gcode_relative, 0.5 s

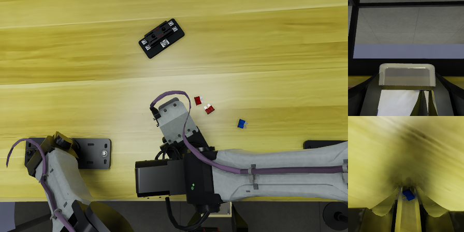R -1 22 17, 34 17 -92, 50 -87 2, 16. L -124 -26 -14, 45 1 -89, -1 100 1, 66. Camera -2 -1 697, 13 10 -99, 1 -100 -10

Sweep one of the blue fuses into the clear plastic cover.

T1 G91 G1 X-40.2 Y-14.3 Z0.0 A-0.8 B3.5 C0.3 S15.3
T2 G91 G1 X0.0 Y0.0 Z0.0 A0.0 B0.0 C0.0 S25.8
